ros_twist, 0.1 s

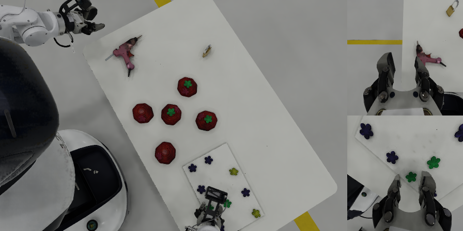R 354 -349 36, 34 27 -90, 62 -78 0, 45. L 356 434 152, 82 2 -58, 2 -100 0, 55. Camera 306 -177 1107, 10 17 -98, 86 -52 0

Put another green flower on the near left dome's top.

right_twist: {linear: {x: -0.001, y: -0.022, z: -0.013}, angular: {x: 0.00, y: 0.00, z: 0.00}}
right_gripper: {position: 0.046}
left_twist: {linear: {x: 0.000, y: 0.000, z: 0.000}, angular: {x: 0.00, y: 0.00, z: 0.00}}
left_gripper: {position: 0.056}
